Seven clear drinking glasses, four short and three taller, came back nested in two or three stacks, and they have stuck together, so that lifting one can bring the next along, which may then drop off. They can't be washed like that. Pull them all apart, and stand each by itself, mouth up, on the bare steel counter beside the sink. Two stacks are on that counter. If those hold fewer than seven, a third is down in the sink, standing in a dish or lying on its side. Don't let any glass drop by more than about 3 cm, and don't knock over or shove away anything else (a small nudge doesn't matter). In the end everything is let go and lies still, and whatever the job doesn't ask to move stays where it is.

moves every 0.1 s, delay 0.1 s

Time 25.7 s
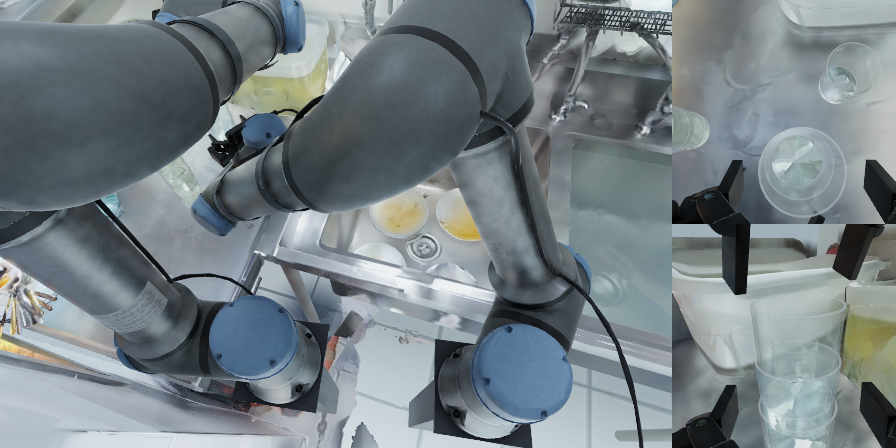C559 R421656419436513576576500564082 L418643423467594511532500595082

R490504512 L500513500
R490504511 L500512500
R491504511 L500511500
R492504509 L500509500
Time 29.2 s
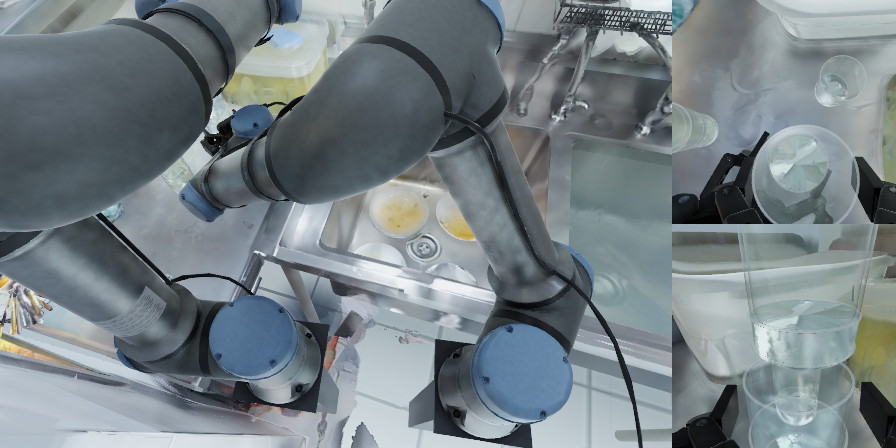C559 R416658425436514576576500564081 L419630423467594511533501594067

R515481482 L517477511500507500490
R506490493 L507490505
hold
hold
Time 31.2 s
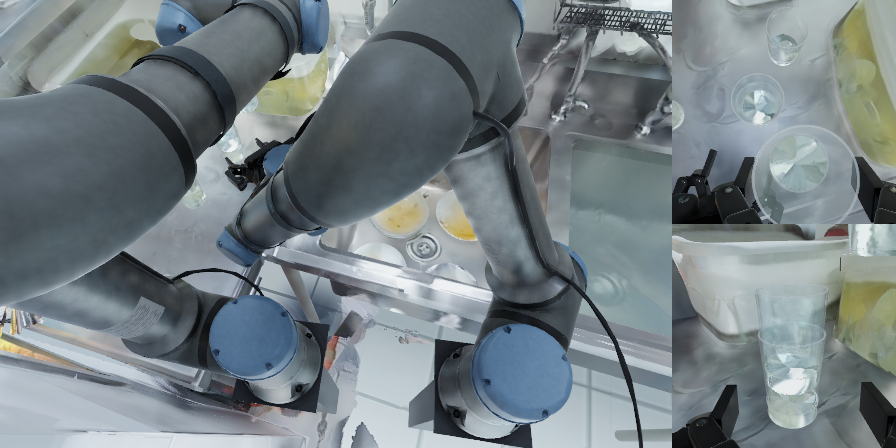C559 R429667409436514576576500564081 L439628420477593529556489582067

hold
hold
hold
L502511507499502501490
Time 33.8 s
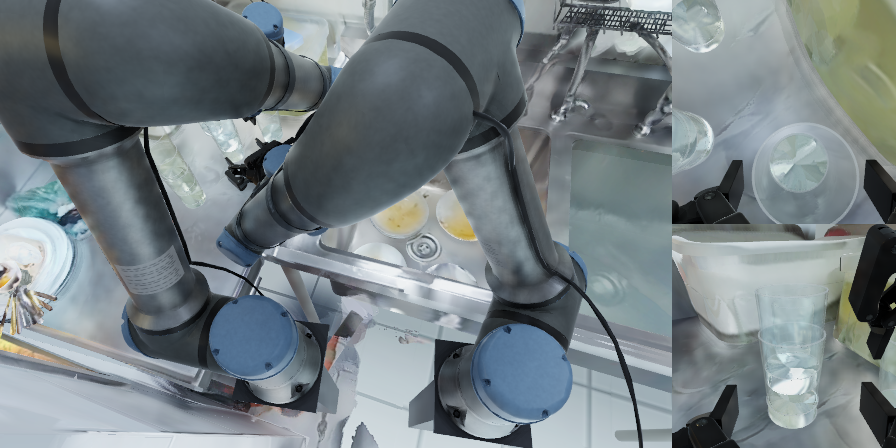C559 R429667409436514576576500564081 L443670438477594526575500566081

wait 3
L500485500
L500471500
L494454497500496500500
L488449493500493500500
L477453487501487500500
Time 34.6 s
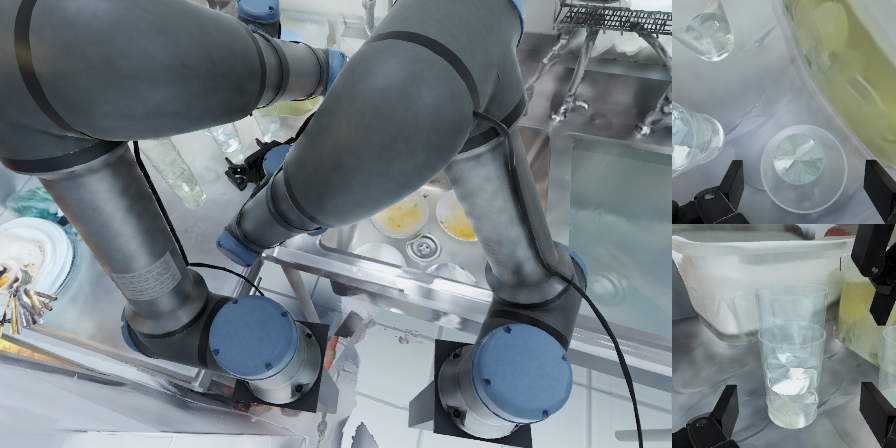C559 R429667409436514576576500564081 L442660437477594525574501568081

L471462483501483500500
L466469480501480500500
L466469480500480500500
L466470479500480500500
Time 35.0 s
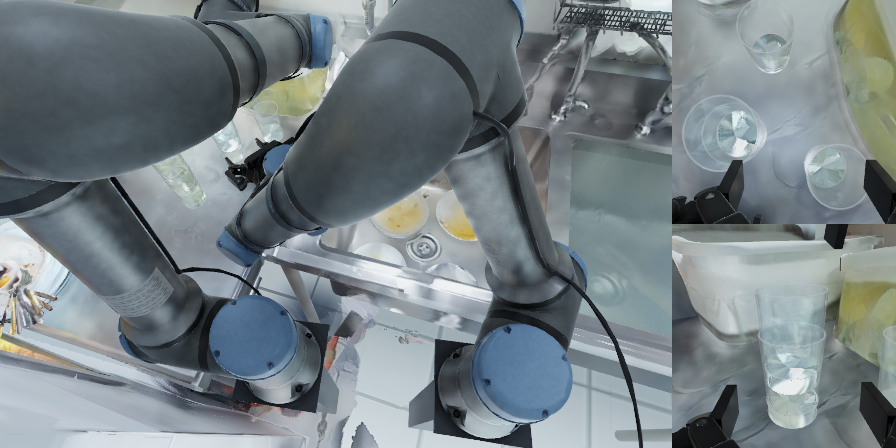C559 R429667409436514576576500564081 L432646431472594520558500582081

L466471480500480500500
L470474482500483500500
L474477485500485500500
L485486491500492500500
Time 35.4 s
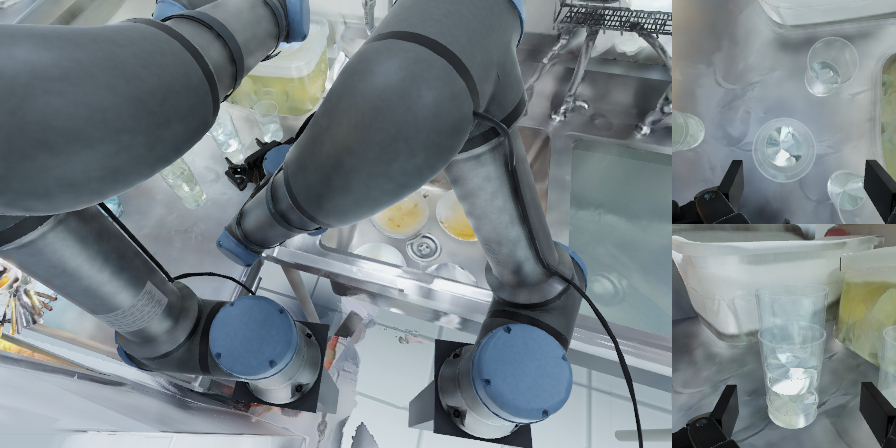C559 R429667409436514576576500564081 L419636423468594511535501594081

L493494496501496500500
L500499500
hold
hold
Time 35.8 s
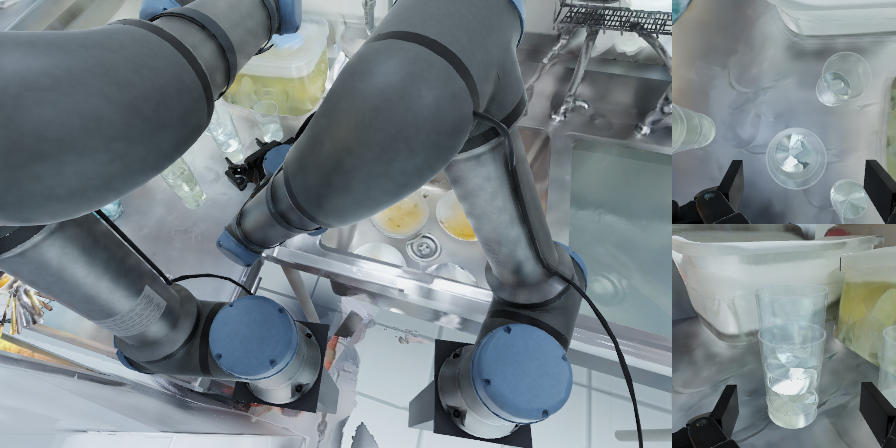C559 R429667409436514576576500564081 L417634423468594511532500595081

hold
R497500504 L500504500
R494501507 L499510500
R491502509 L499515500
R491502509 L499517499
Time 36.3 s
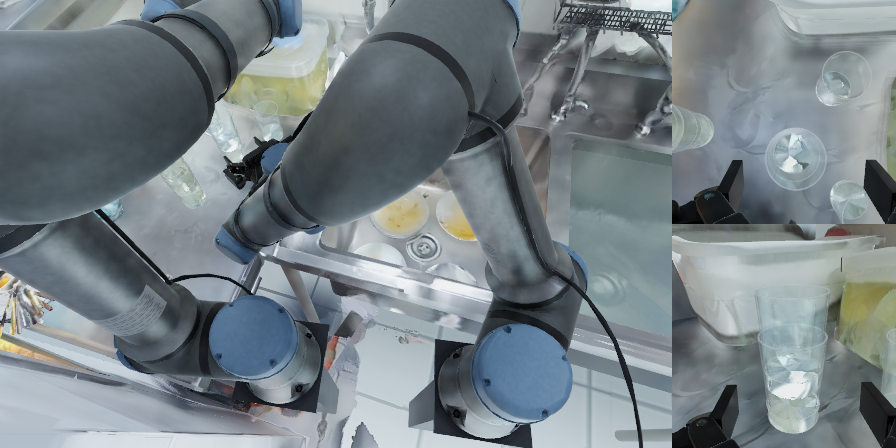C559 R428668411436514576577501564081 L417636423468594511532500595081

R491502509 L499517499
R492502510 L499517499
R492502510 L499516500
R492501510 L499516500
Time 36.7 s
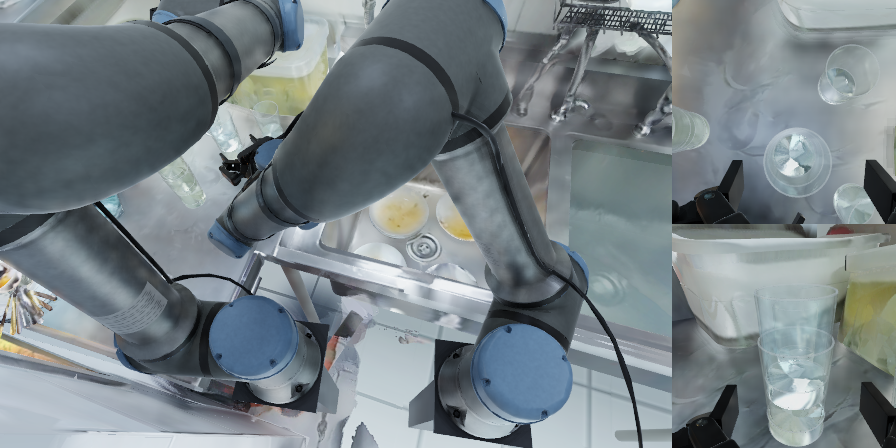C559 R425668414436514576577501564081 L417642423468594511532500595081

R492502509 L499516500
R492502509 L499517499
R492502510 L499517499
R492502510 L499517499
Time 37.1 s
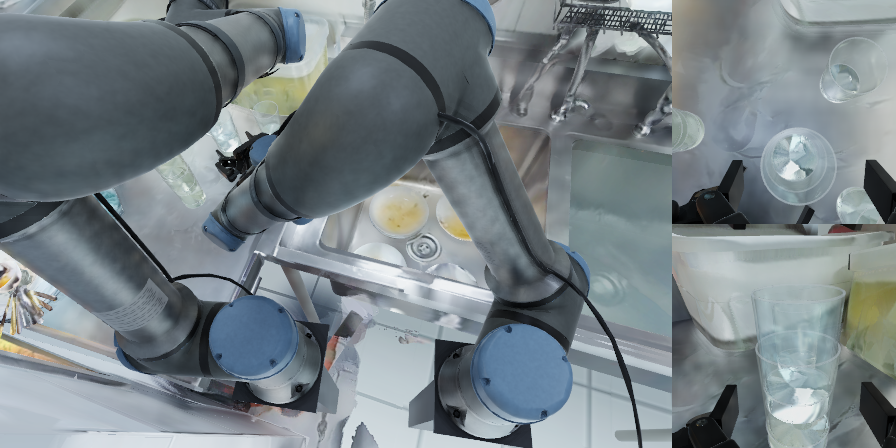C559 R422669417436514576577501564081 L417647423468594511532500595081

R492502510 L499516500
R492502510 L499516499
R492502510 L499517499
R492502510 L499517499
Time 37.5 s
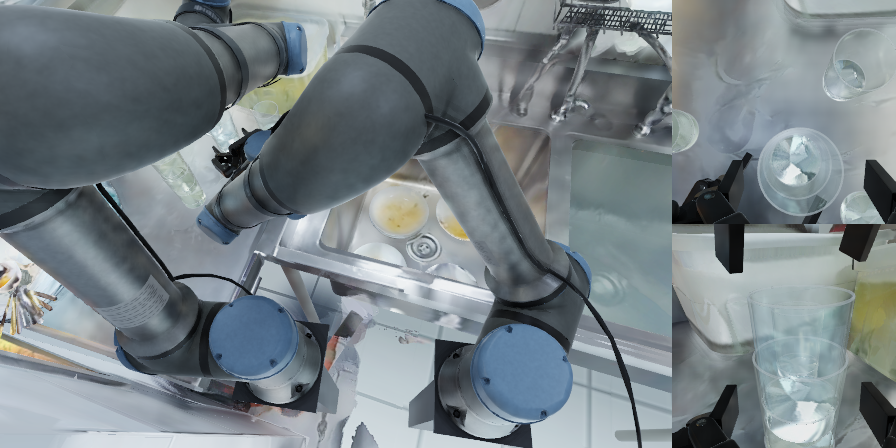C559 R418670421436514576577501564081 L417653423468594511532500595081

R493502509 L499516500
R494501509 L499515500
R495502507 L500513499
R495501506 L500511499
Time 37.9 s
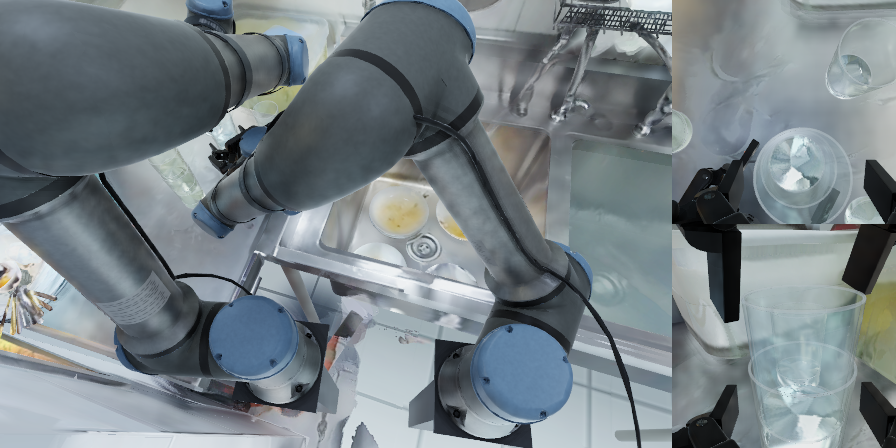C559 R416670425436514576577501564081 L417658423468594511532500595081

R497501503500500499460 L500507499499500500460
R499500502500500499460 L500504500499500500460
R501500501500500500460 L500502499500500500460
R500500500500500501460 L500501500500500500460
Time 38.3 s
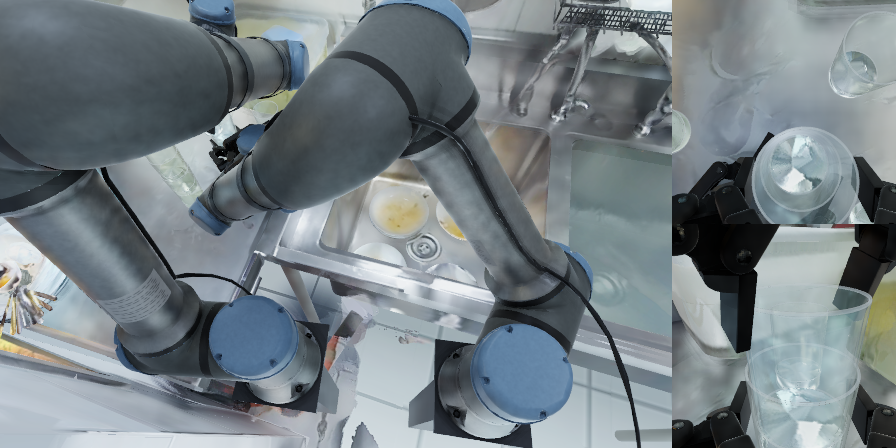C559 R415670425436515576577500564064 L417660423467594511532500595067

R499499500500500501460 L500501500500500500460
R500500500500500500460 L500501500500500500460
R500500500500500499460
hold
